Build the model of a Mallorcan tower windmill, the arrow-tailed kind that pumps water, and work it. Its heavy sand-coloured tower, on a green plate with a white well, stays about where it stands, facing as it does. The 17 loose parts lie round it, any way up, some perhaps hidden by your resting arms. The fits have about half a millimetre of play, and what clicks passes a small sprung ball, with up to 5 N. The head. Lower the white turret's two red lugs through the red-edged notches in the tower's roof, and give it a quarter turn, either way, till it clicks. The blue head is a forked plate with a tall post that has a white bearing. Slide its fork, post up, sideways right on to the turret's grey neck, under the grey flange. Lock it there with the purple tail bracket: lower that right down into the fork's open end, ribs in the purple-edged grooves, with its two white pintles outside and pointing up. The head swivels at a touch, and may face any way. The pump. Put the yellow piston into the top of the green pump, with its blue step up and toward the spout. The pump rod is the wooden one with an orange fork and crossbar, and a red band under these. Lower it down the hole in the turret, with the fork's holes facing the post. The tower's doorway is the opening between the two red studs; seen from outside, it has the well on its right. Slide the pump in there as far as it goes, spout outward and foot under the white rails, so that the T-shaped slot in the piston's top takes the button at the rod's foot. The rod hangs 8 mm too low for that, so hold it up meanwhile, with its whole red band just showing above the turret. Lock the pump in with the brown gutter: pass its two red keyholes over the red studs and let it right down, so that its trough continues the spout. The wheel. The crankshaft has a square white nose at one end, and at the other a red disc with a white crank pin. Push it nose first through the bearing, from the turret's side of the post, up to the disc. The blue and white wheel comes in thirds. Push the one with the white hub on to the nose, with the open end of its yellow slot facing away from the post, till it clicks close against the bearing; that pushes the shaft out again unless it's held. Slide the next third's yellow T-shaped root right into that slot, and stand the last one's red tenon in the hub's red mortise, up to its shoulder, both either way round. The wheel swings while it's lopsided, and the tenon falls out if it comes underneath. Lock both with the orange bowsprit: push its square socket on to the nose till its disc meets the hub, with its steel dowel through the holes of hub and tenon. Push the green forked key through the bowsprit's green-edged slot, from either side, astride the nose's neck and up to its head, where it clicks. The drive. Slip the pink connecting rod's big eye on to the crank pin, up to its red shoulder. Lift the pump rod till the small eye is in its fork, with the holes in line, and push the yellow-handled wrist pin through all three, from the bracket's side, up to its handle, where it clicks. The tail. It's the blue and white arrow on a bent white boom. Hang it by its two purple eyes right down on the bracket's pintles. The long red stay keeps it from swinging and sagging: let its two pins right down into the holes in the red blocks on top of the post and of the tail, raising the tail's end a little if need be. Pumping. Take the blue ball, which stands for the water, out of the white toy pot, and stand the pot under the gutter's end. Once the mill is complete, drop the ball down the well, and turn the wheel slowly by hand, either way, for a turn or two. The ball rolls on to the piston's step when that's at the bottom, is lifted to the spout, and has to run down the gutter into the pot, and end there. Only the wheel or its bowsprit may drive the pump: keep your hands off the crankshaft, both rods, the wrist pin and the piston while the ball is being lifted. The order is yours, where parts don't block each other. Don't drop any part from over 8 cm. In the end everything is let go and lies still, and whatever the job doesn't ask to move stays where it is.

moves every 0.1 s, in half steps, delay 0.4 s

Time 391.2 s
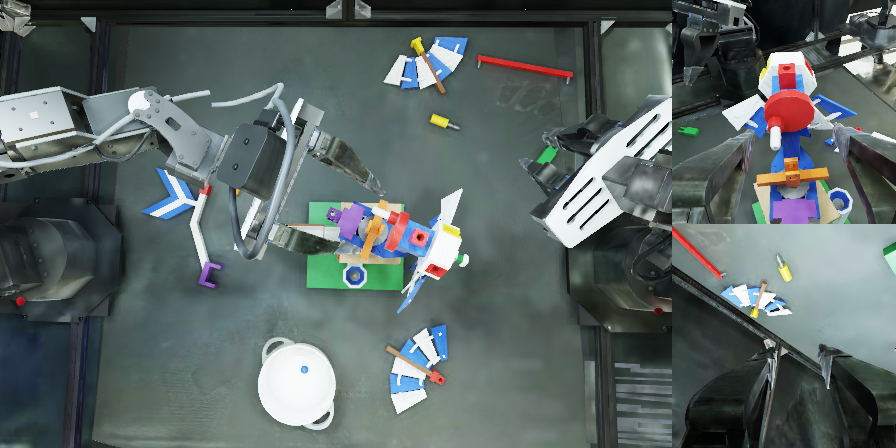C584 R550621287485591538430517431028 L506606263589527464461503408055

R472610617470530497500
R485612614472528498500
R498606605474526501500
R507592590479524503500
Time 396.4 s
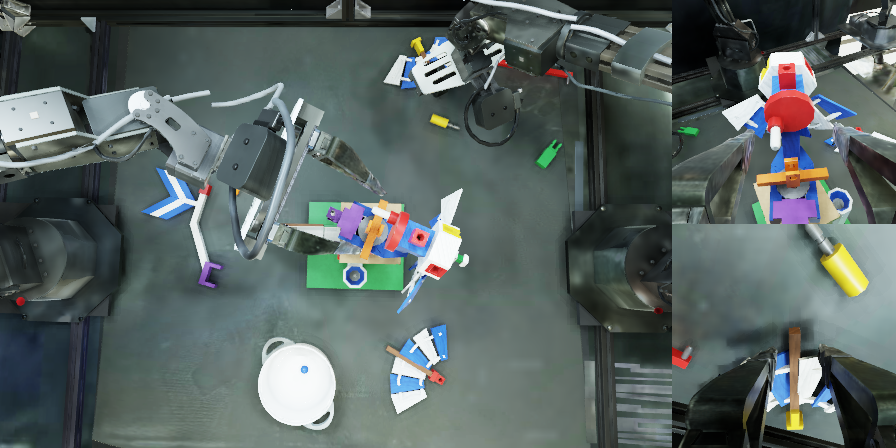C584 R539673327498600504411500455028 L506606263589527464461503408055

R506518495
R503512497499500498479
R503510497499500498479
R502504499499500498490
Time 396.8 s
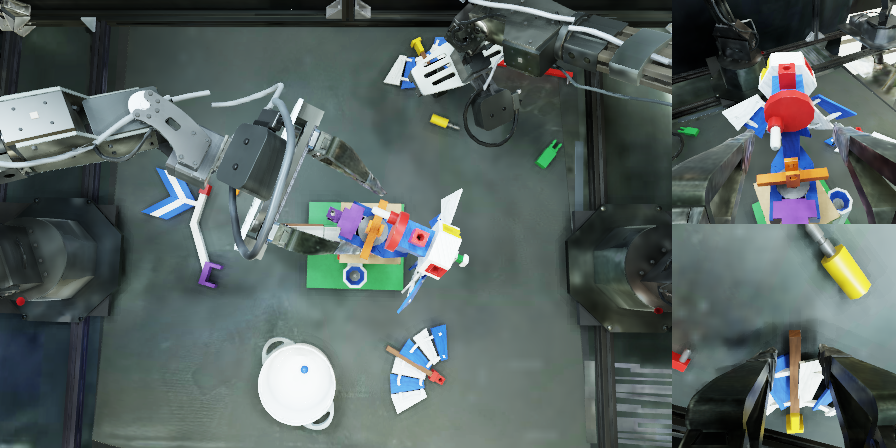C584 R539674327499600503411500455028 L506606263589527464461503408055

hold
hold
hold
R502504499500500500493
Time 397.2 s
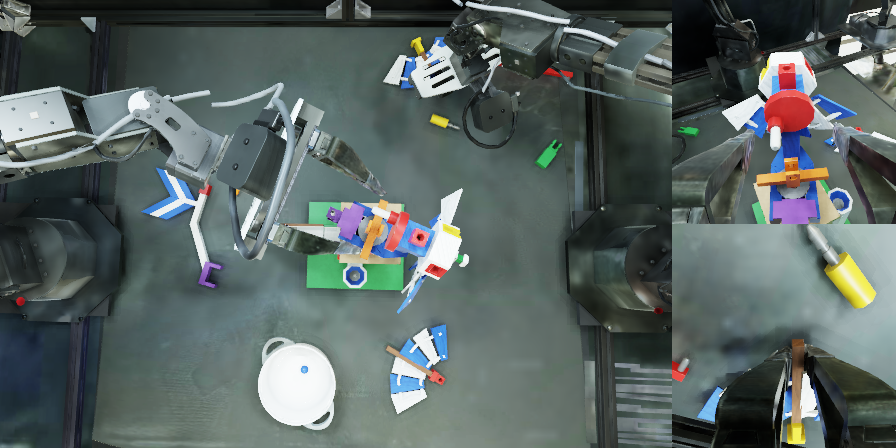C584 R540675327499600503411501455008 L506606263589527464461503408055

R502504499500500500493
R502504499500500500493
hold
hold
hold
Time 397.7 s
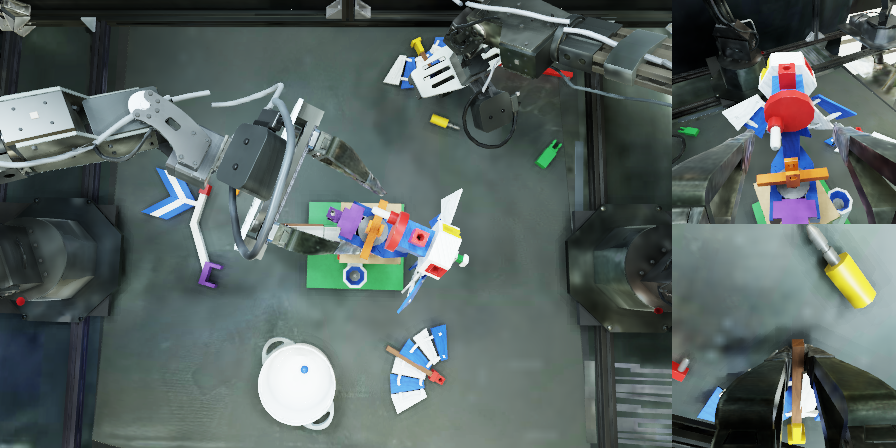C584 R540675327499600503411501455008 L506606263589527464461503408055

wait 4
R500488500
R502478499
R500474500
R498464501
R495454504
R494444508
R489436509505500506493
R488444511505500506493
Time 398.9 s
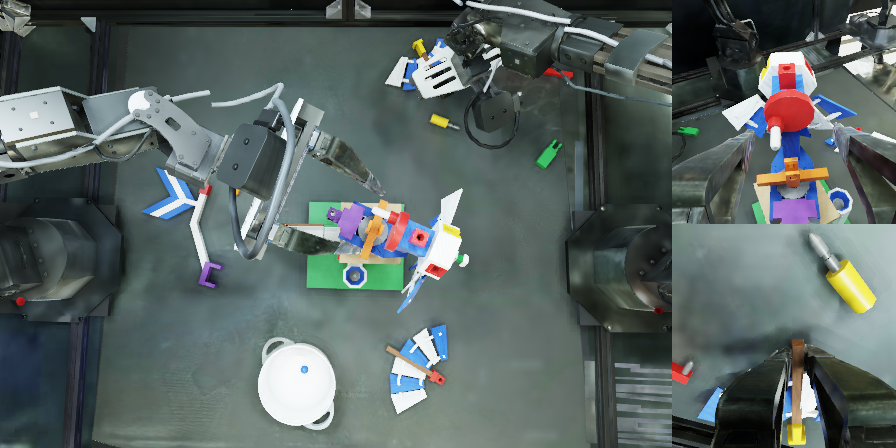C584 R541675326501600501411502455008 L506606263589527464461503408055

R478456506505498506493
R467468499505496506493
R459470496505494506493
R454474490505492506493
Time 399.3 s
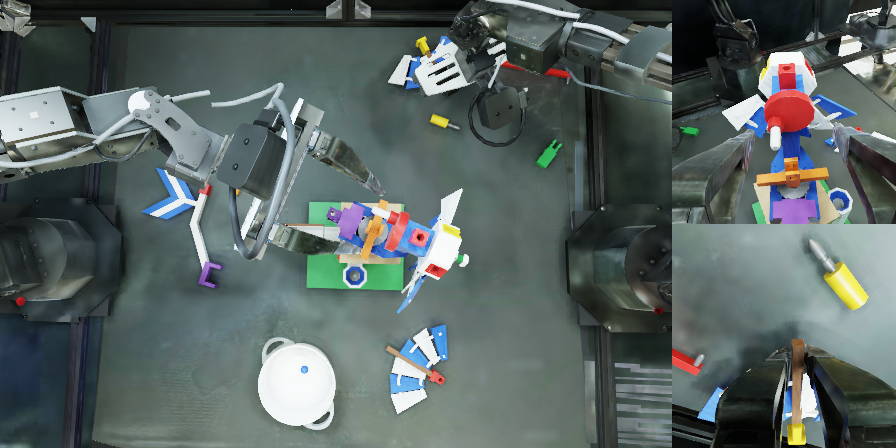C584 R541670325503600500411502455008 L506606263589527464461503408055

R454482487504492505493
R454486487504492505493
R455486488503492503493
R457486487503492503493
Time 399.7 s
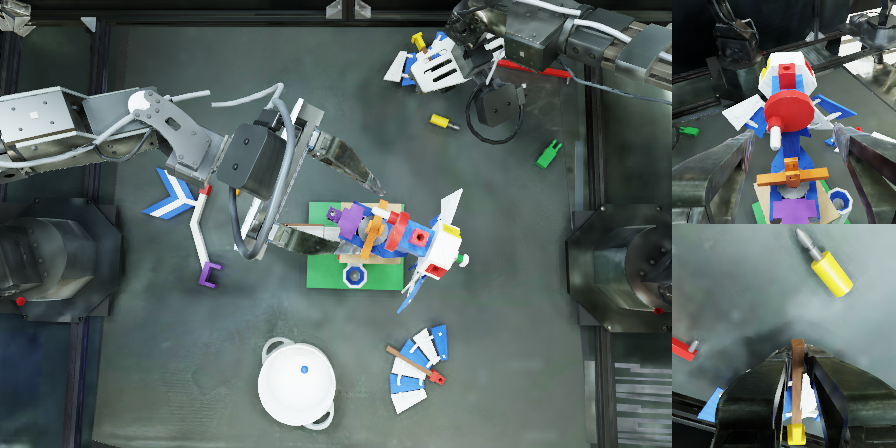C584 R538668325501600501412502453008 L506606263589527464461503408055

R457486487503492503493
R457486487504494505493
R456486486504494505493
R454484487502492506493
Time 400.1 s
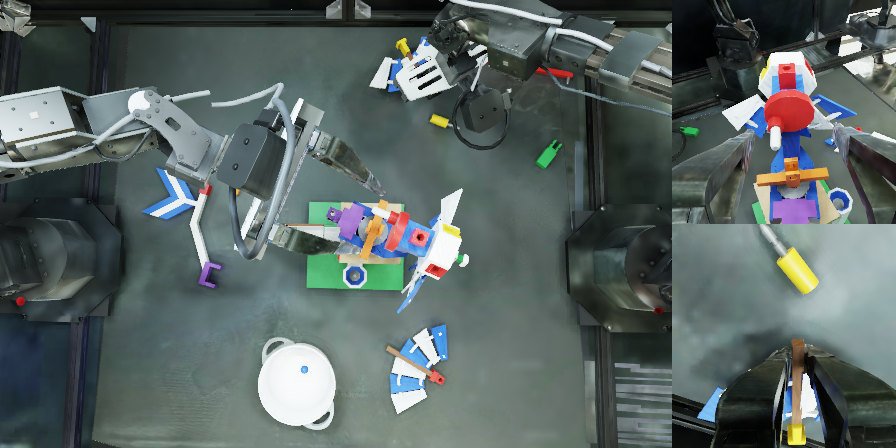C584 R532668323501600501413502450008 L506606263589527464461503408055

R455484488501492504493
R455484488503492503493
R456484486503492503493
R454484484504492505493
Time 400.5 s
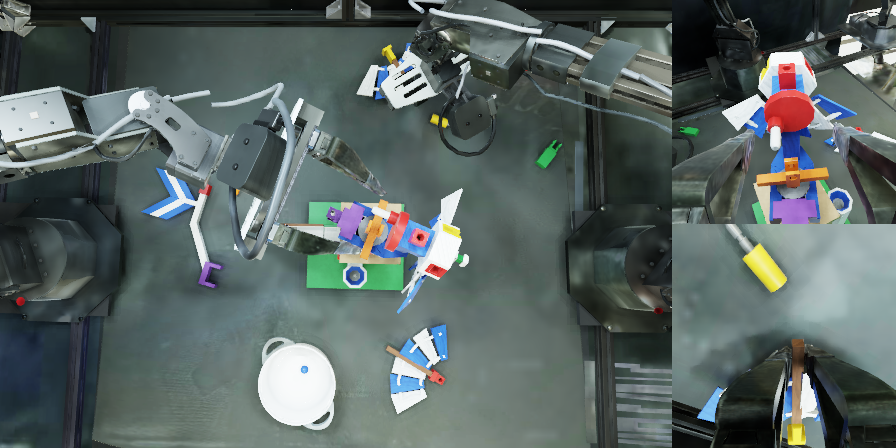C584 R527668320501600501415502448008 L506606263589527464461503408055

R456484486504492505493
R457484487504492505493
R458484489503494503493
R460484487501494504493
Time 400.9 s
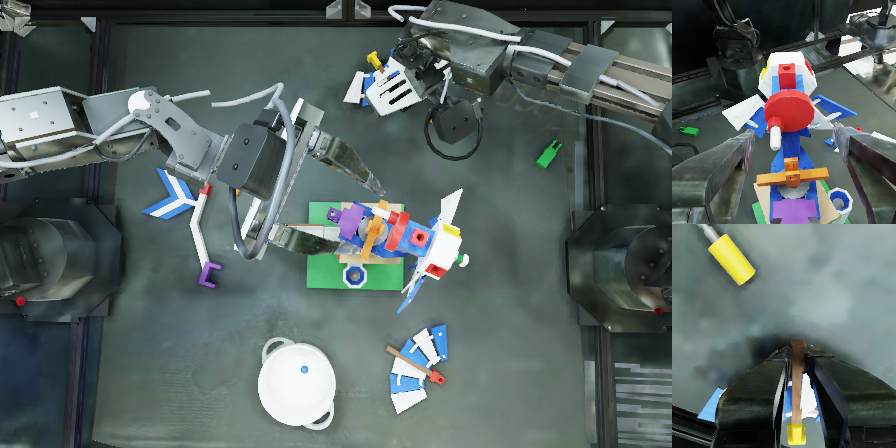C584 R521669318501600501417502444008 L506606263589527464461503408055

R462482490503494503493
R465480490504494505493
R468480491502494506493
R469482492502494506493
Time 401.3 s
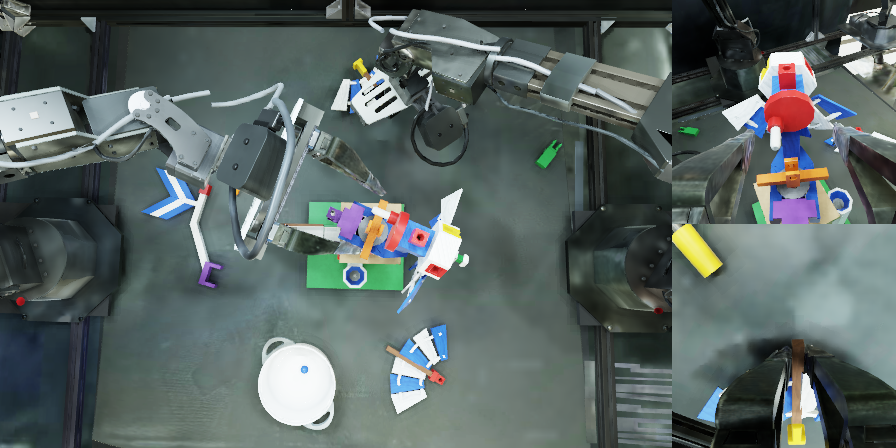C584 R516669316501600501419502441008 L506606263589527464461503408055

R471482494502496506493
R471482494504496505493
R472480492504494505493
R474480491501494504493
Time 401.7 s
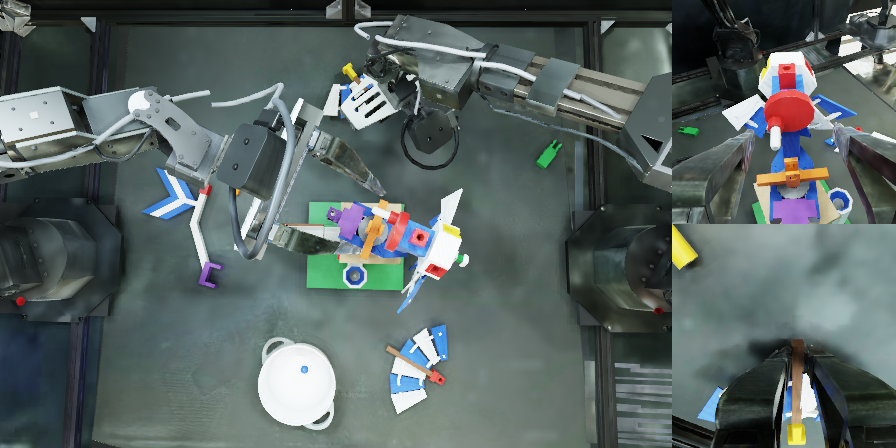C584 R513669314501600501420502440008 L506606263589527464461503408055

R475480493501496504493
R479480497502496506493
R482484497504496505493
R483486496504498505493
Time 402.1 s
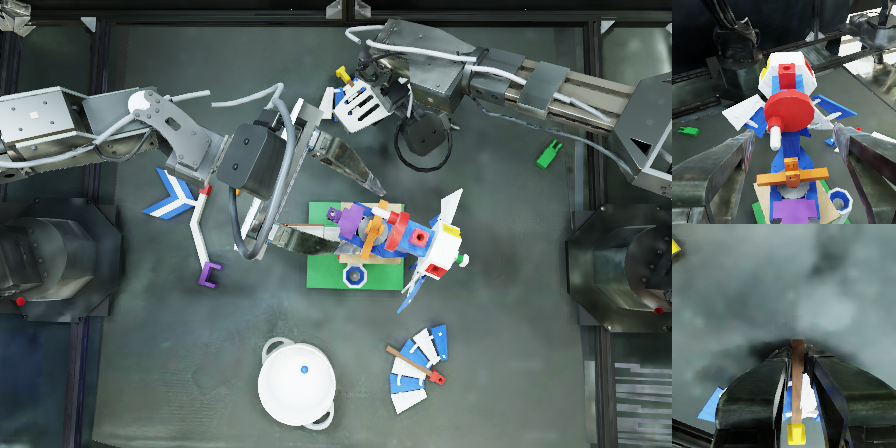C584 R511669313501600501422502438008 L506606263589527464461503408055

R485488498502498506493
R485490498502498506493
R486490499
R489492499
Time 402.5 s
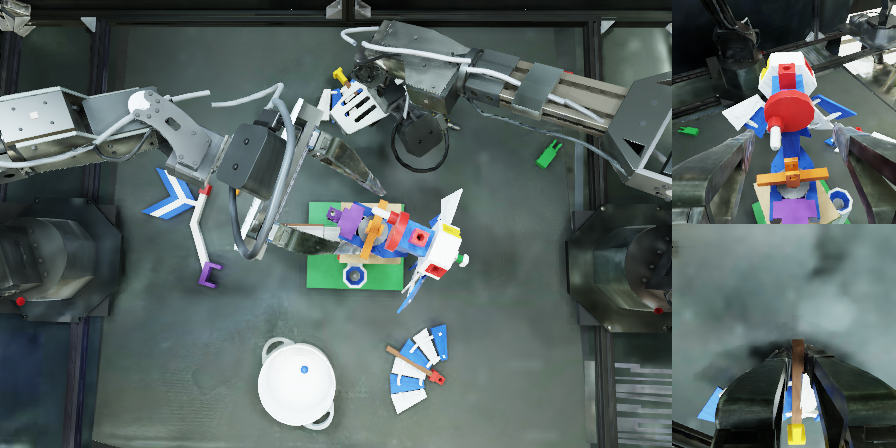C584 R510670313502600501422502438008 L506606263589527464461503408055

R489492496
R490494498
R492496497
R490494495
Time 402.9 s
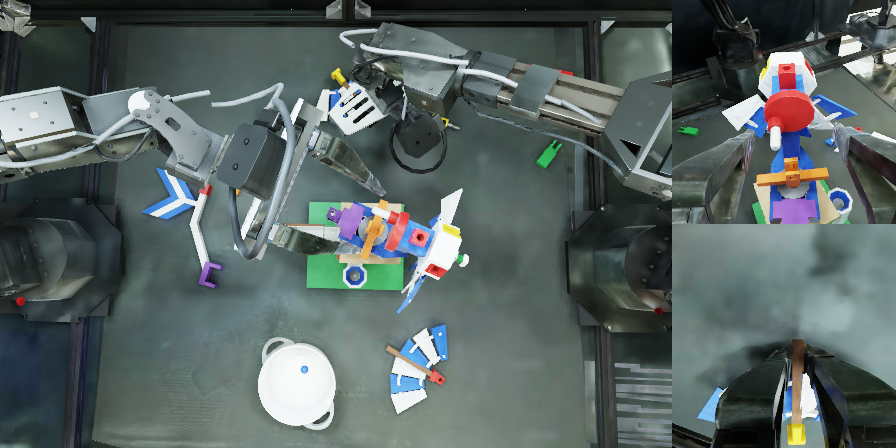C584 R509671313501600501422501438008 L506606263589527464461503408055

R493494495
R490490495
R492488497
R492488497
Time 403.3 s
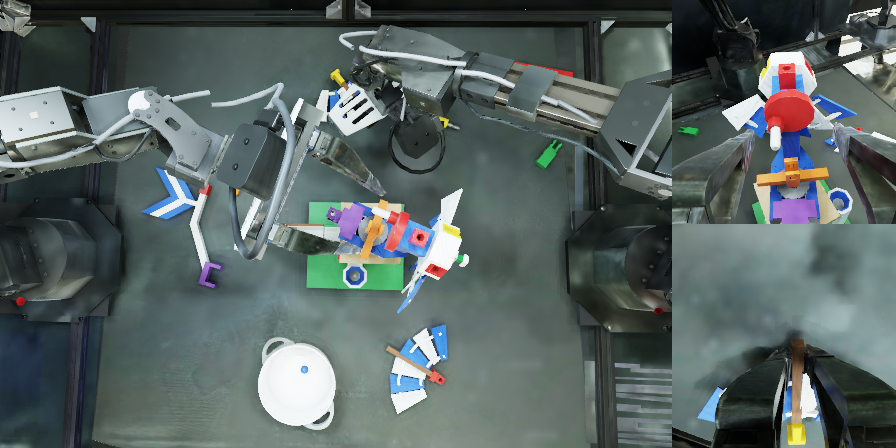C584 R509672313500600501422501438008 L506606263589527464461503408055

R490486495
R492486497
R492486497
R493486498
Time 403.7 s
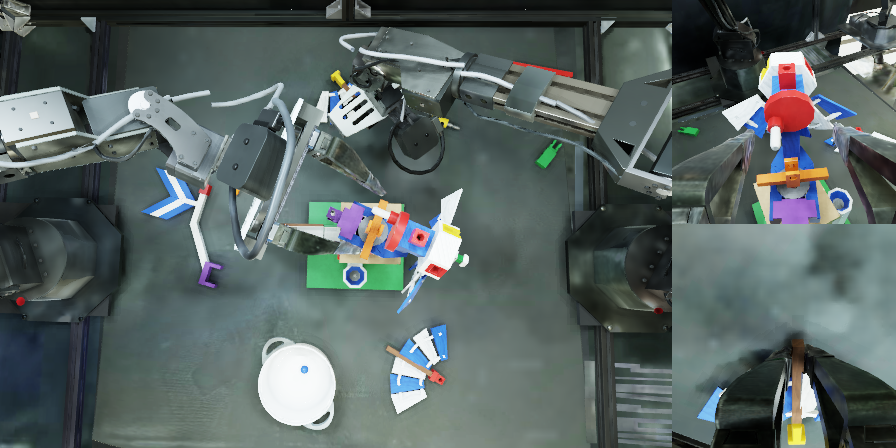C584 R509673313500600501422501438008 L506606263589527464461503408055

R494486500
R497488500
R497490500
R498490501
R498494501
hold
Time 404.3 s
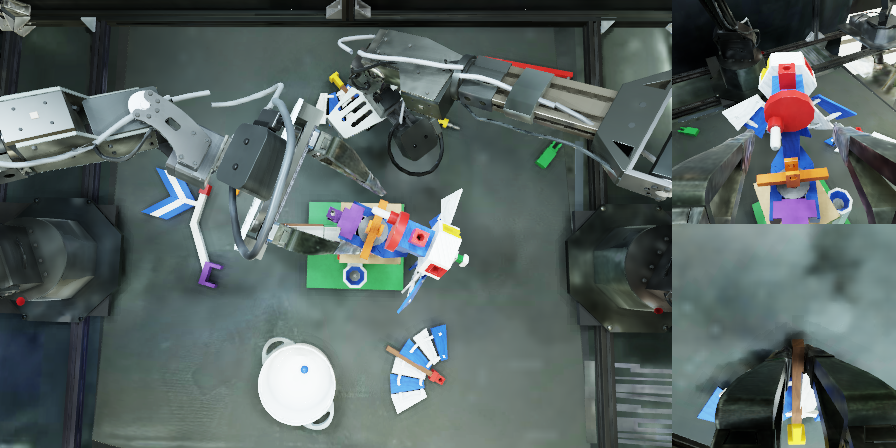C584 R508672313500600502422501437008 L506606263589527464461503408055

hold
hold
hold
hold
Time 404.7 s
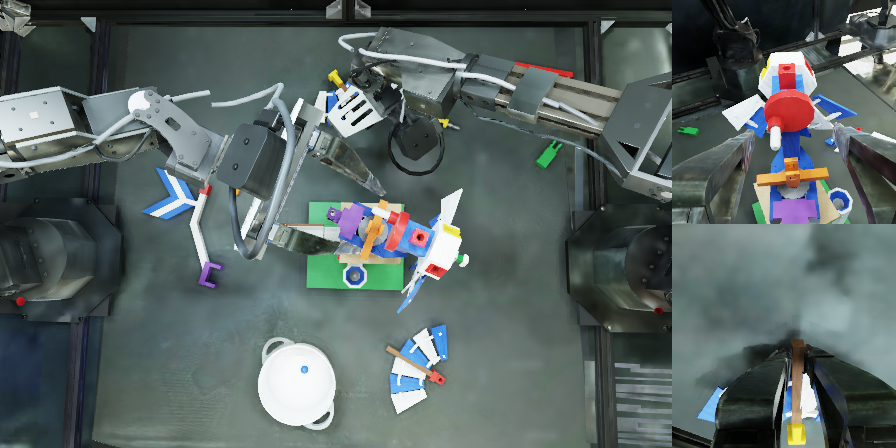C584 R508671313499600502422501437008 L506606263589527464461503408055

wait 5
R500504500
R498506501
R498510501
R500512500
R500514500502498499493
R502518499
R504522499
R504522499
R506524500
R507526499
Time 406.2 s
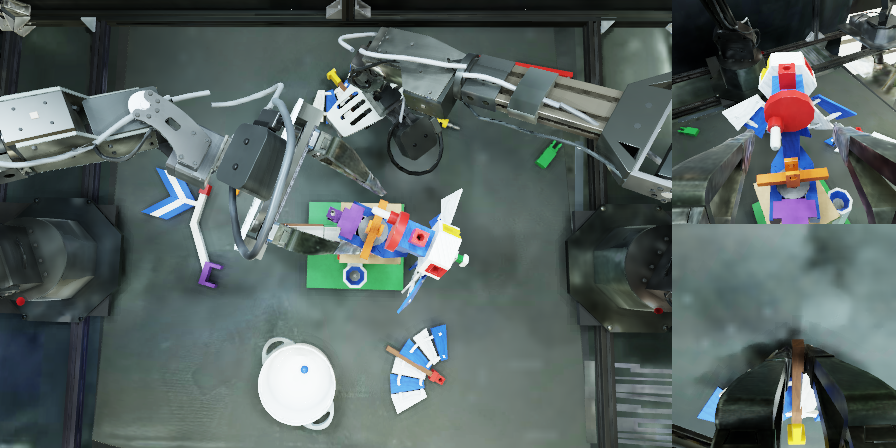C584 R507671313498600503422500437008 L506606263589527464461503408055

R506528498
R506532498
R509528498
R507524496
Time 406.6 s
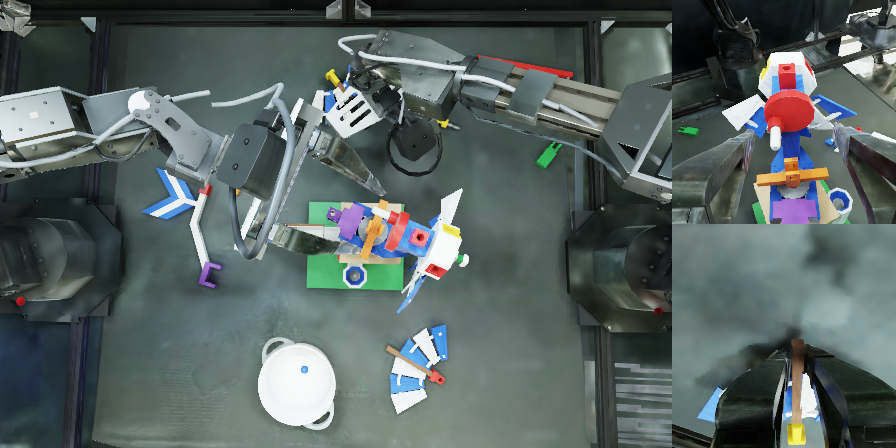C584 R507672313497600504423500437008 L506606263589527464461503408055

R509524498
R507522499
R509524498
R504516499
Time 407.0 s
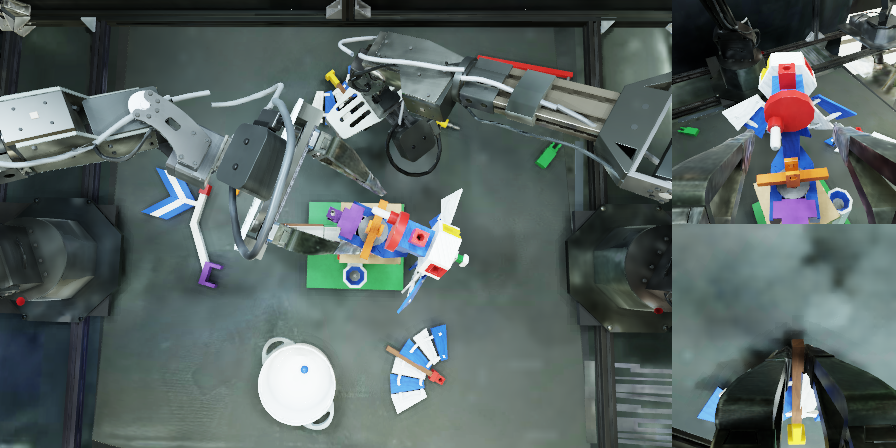C584 R507672313497600504423500437008 L506606263589527464461503408055

R502510499
R503506500
hold
hold
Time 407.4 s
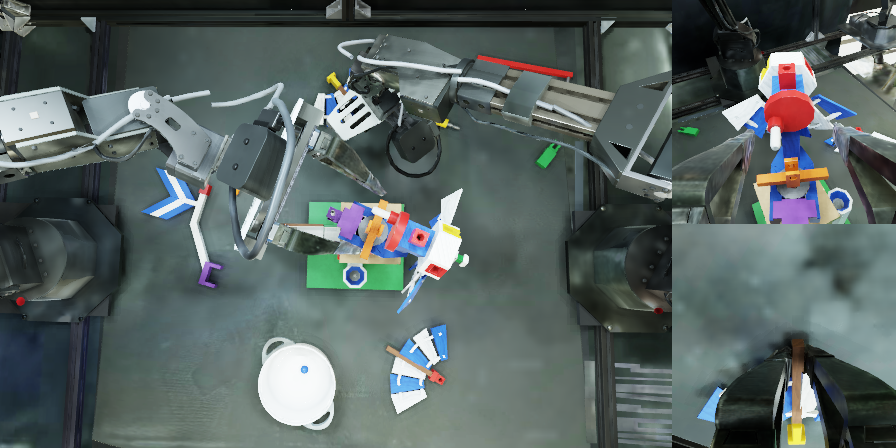C584 R508675313499600503423501437008 L506606263589527464461503408055

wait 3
R500500500500500500514
R500500500500500500514
R500500500500500500511
hold
hold
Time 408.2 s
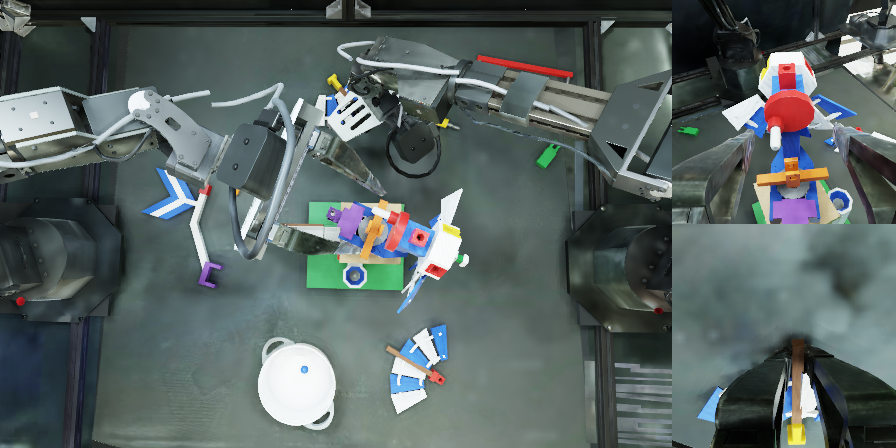C584 R508675313499600503423501437010 L506606263589527464461503408055

hold
hold
R500488500
R501476502
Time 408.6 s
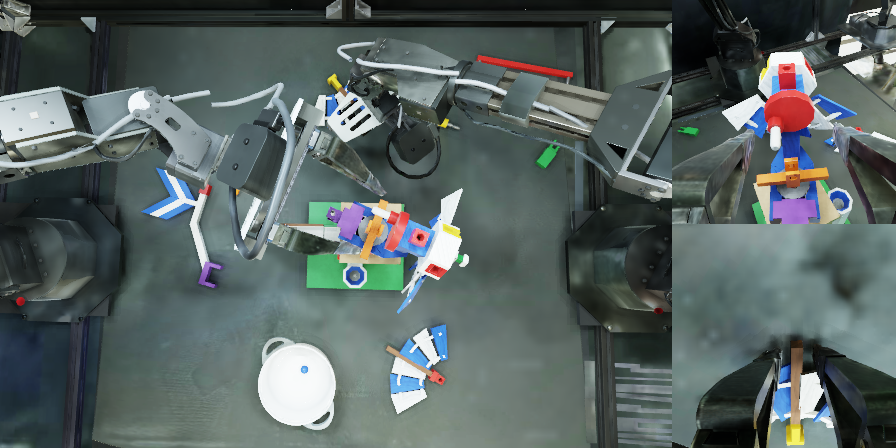C584 R508675313499600503423501436020 L506606263589527464461503408055

R500472503
R495460504
R491450505
R488438505504500507500
R488438505502500506500
R488446508502500506500
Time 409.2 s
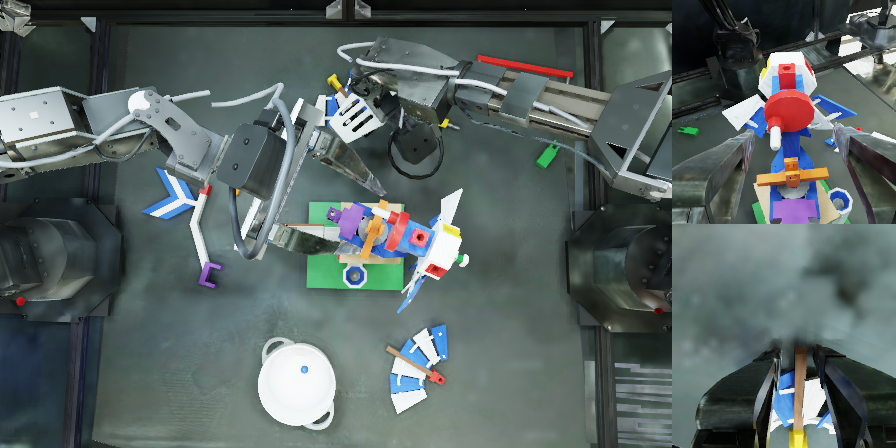C584 R509675312502600501423503436021 L506606263589527464461503408055

R488460508504500507500
R488468505504500507500
R488472505504500507500
R490474506504500507500
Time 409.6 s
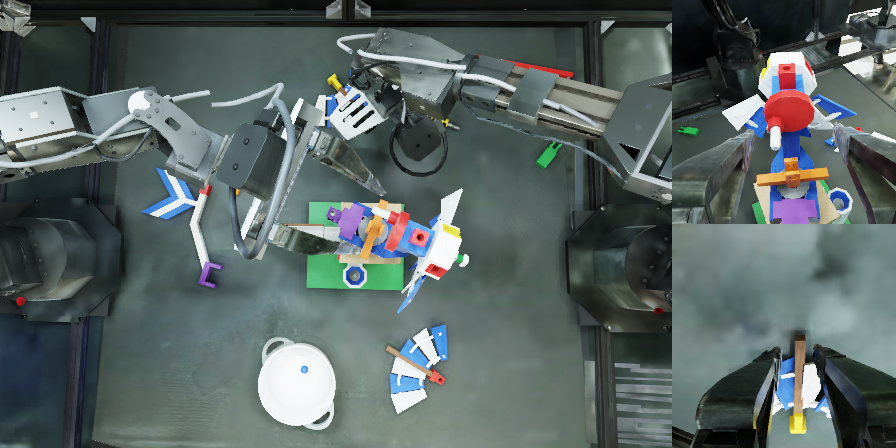C584 R509670312503600501423503436021 L506606263589527464461503408055

R490476504502500506500
R490474504502500506500
R493480504
R494486502
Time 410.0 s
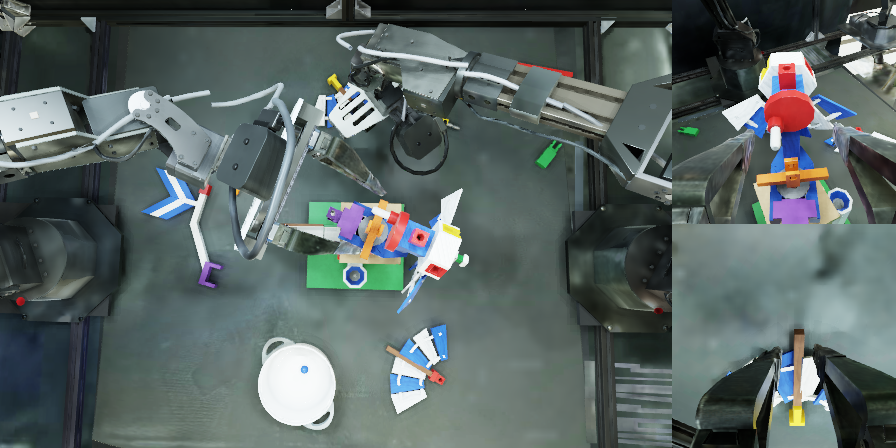C584 R509669312502600501423503436021 L506606263589527464461503408055

R497492503
R498496501
hold
hold
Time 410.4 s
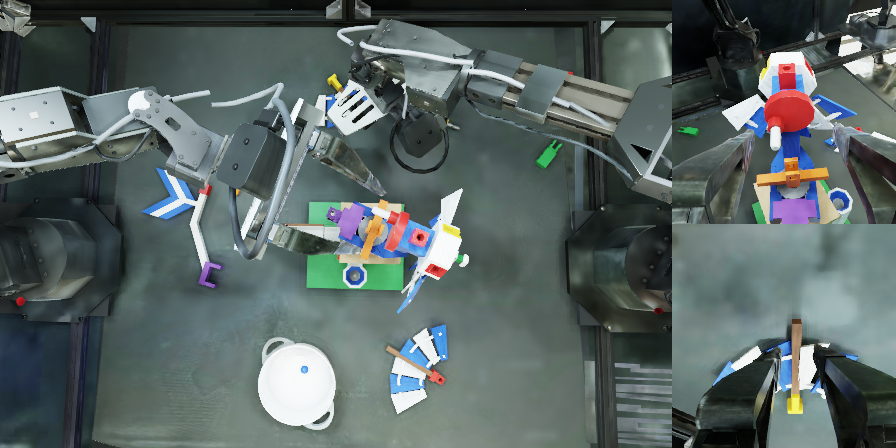C584 R508666312500600502423502436021 L506606263589527464461503408055

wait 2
R512502495
R521502490
R531504484
R535506483
R535510480
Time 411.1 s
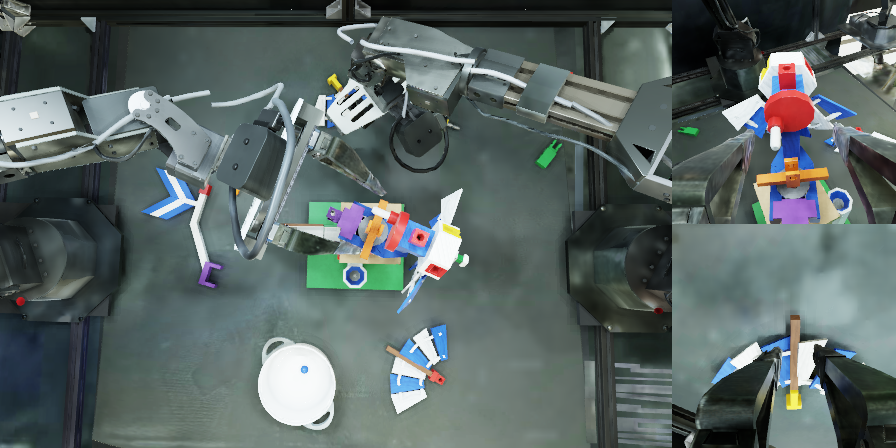C584 R508665313500600503423501436021 L506606263589527464461503408055

R537510481
R526510488
R526512488 L499506508503502503500
R529512485 L498512515504502505500
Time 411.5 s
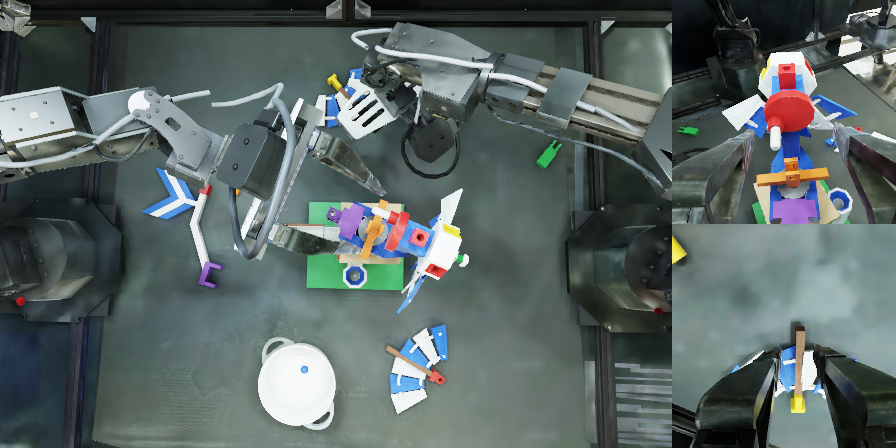C584 R512664310499600503423501436021 L506606263589527464461503408055

R535512480 L497516524505504506500
R537512481 L499516530504502507500
R538512480 L499516533505502509500
R537512478 L498516528507502508500
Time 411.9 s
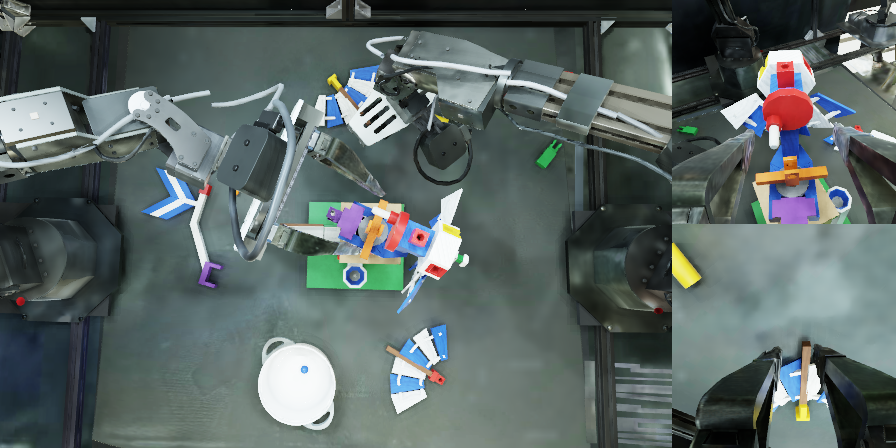C584 R516664308498600503423501436021 L506606262589528463461503408055

R531512484 L500512524505502506500
R531514484 L500514527505502506500
R534516481 L498518528505504506500
R535514480 L498518534507504508500
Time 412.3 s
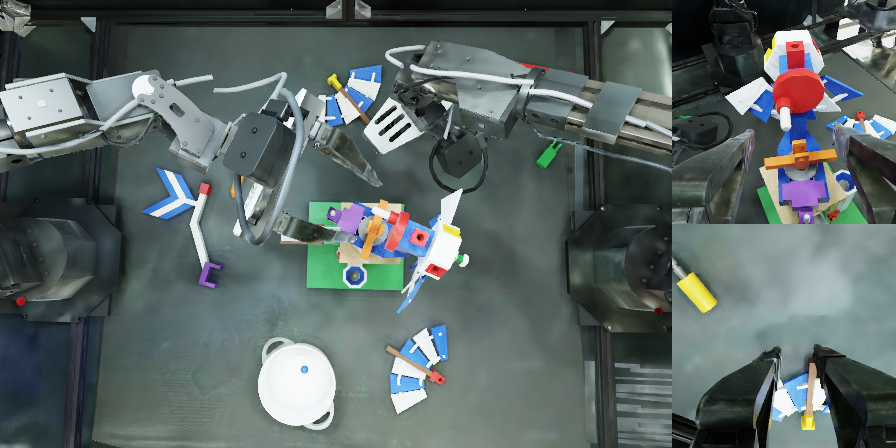C584 R521664305498600503423501436021 L505609266586533462458505409055

R538514480 L498520534505502509500
R538514477 L498520534506502510500
R538514480 L498520534508504509500
R530516482 L497514527505502506500
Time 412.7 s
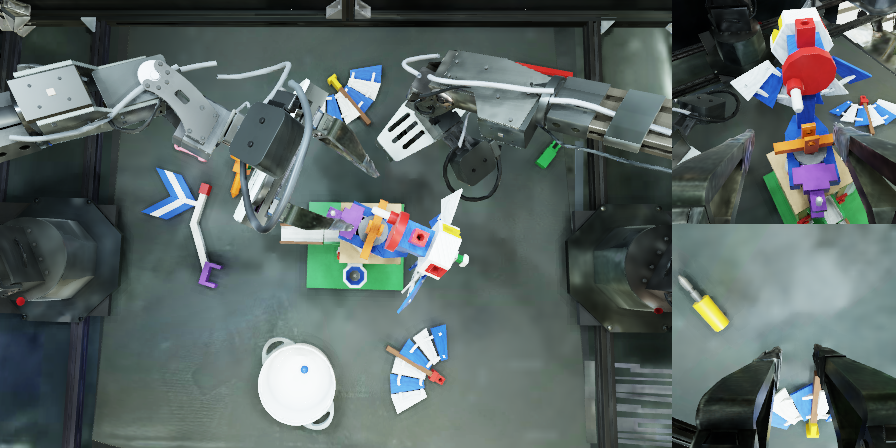C584 R525664303498600503423501436021 L504612269584538461456506410055

R530516482 L498516528505502506500
R532516482 L497516530505502509500
R535518480 L496520535506502510500
R537518478 L497520537508502509500
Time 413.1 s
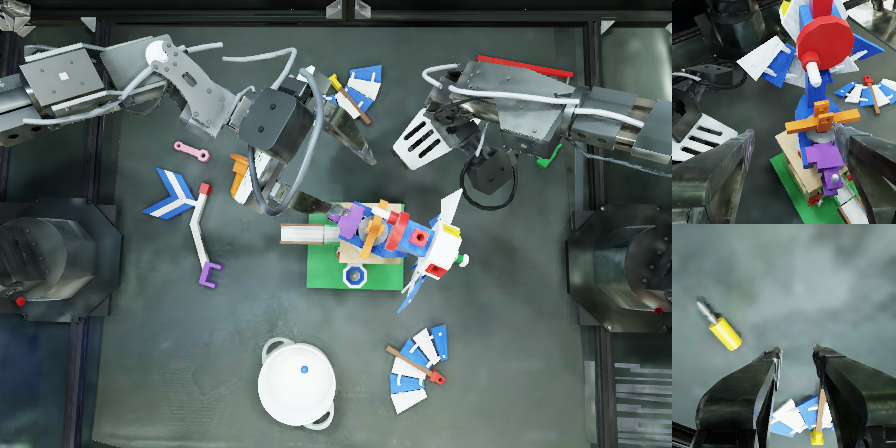C584 R530663300498600504423500436021 L503616274581544461453507412055

R537518478 L496520535507504508500
R537516478 L496522535506504510500
R535518480 L495520536506504510500
R528518484498500494500 L495520536508502509492
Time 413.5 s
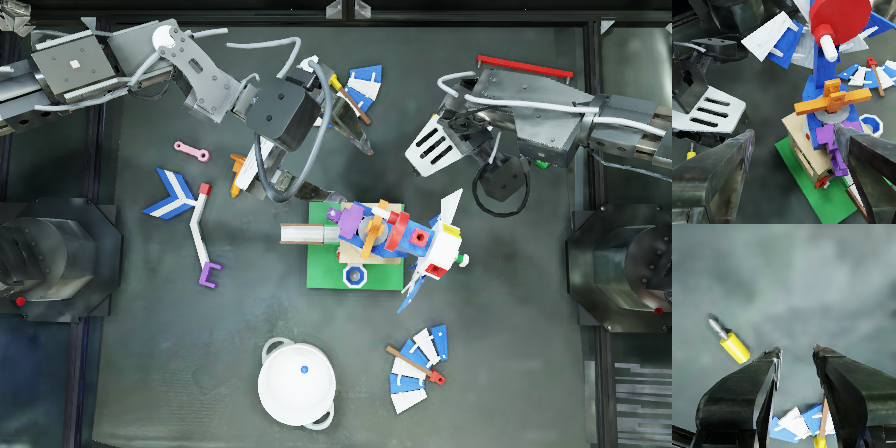C584 R535663297497600504423500436021 L503619278577550461451507413055

R518518490 L496518535507502508492
R512518492 L495518534507504508495
R510520494496500495500 L495520536508504509500
R510518494496500495500 L495520536508502509500
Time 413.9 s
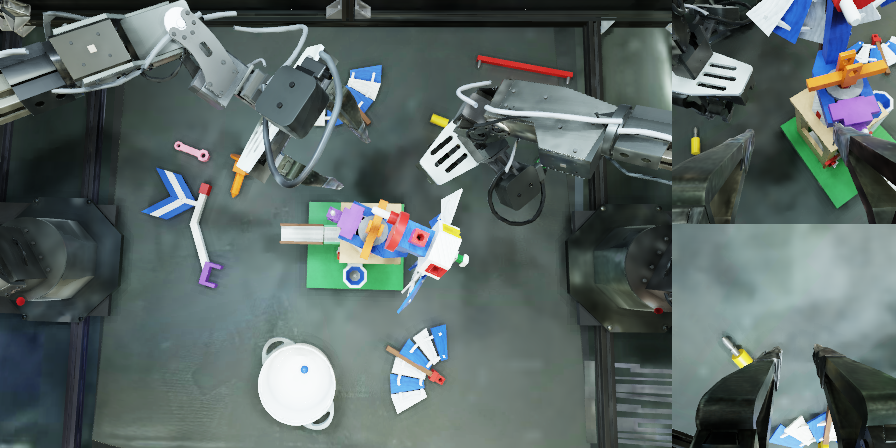C584 R539663295497600504423500436021 L502623283573556460448508415052

R510518494498502494500 L496520535506502510500
R509514495 L495520534506502510500
R506514498 L495518536508502509494
R505512496 L495518536507504508494
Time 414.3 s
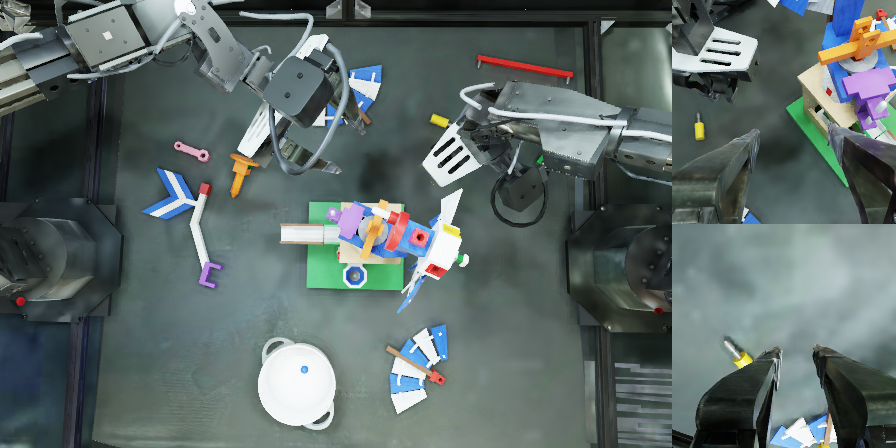C584 R539663295497600504423500436021 L501626287569561461445509417048

R502506499 L495518536507504508500
R500504497 L495518536508502509500
L495518536508502509500
L495518534508504509500
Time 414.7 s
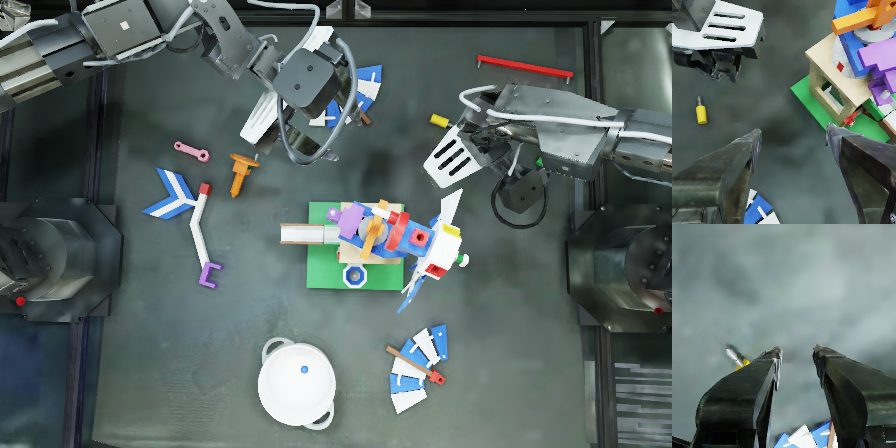C584 R540665294499600503423501436021 L500630292564567462442508419043

L495518536508502509500
L493518535507502508495
L492518536507502508495
L493518538508502509500
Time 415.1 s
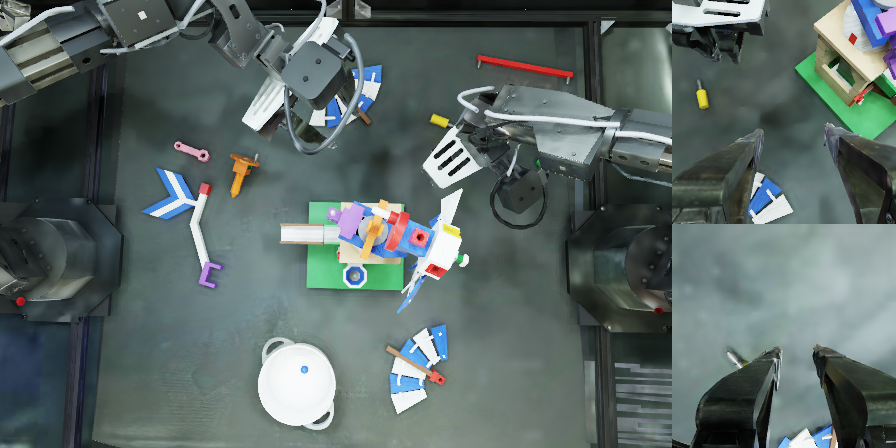C584 R540665294499600503423501437021 L499634296559572463440508421043

L493516538508502509500
L495518536508504509500
L495516536508504509500
L493518535508502509500
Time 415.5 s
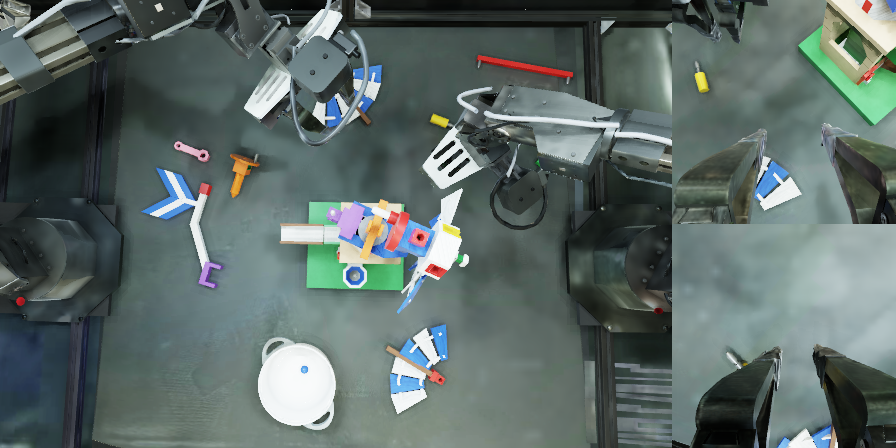C584 R540665294499600503423501437021 L498638301554576464437508423038

L493518538508502509500
L492516536508502509500
L493516538508502509500
L492516536508502509500
